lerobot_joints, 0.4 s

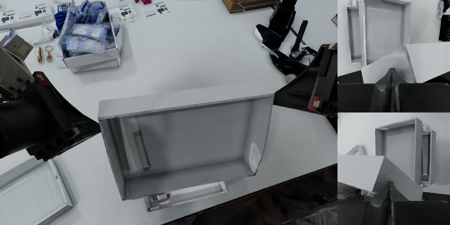R joints -23 76 108 -82 -40 9, 261 -218 384, 71 40 -58, -3 -80 -59, 0. L joints -9 91 126 -85 24 -28, 289 97 386, 52 -50 -70, -1 -82 57, 0. Camera 112 20 703, 46 -13 -88, -27 -96 0
{"right_j1.pos": -23.4, "right_j2.pos": 76.3, "right_j3.pos": 108.5, "right_j4.pos": -82.3, "right_j5.pos": -40.4, "right_j6.pos": 9.3, "right_grip.pos": 0, "left_j1.pos": -9.1, "left_j2.pos": 90.6, "left_j3.pos": 126.3, "left_j4.pos": -85.3, "left_j5.pos": 24.0, "left_j6.pos": -27.8, "left_grip.pos": 0}

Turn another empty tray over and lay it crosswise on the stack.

{"right_j1.pos": -22.1, "right_j2.pos": 73.3, "right_j3.pos": 107.6, "right_j4.pos": -87.9, "right_j5.pos": -47.1, "right_j6.pos": 8.2, "right_grip.pos": 0, "left_j1.pos": -8.1, "left_j2.pos": 86.1, "left_j3.pos": 121.5, "left_j4.pos": -87.8, "left_j5.pos": 31.0, "left_j6.pos": -29.9, "left_grip.pos": 0}
